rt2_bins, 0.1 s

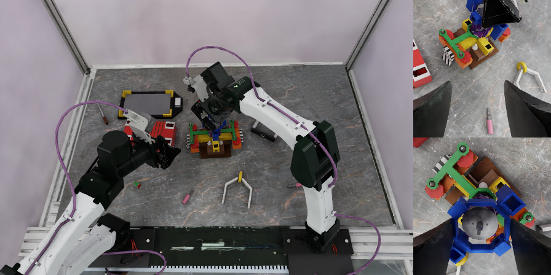R 362 13 153, 33 40 -85, 77 -64 0, 64. L 235 142 211, 72 -62 -32, -55 -78 28, 60. Camera -172 6 956, 50 3 -86, 1 -100 -3

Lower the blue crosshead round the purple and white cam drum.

0 128 128 127 127 128 128 104 128 128 128 128 128 128 75
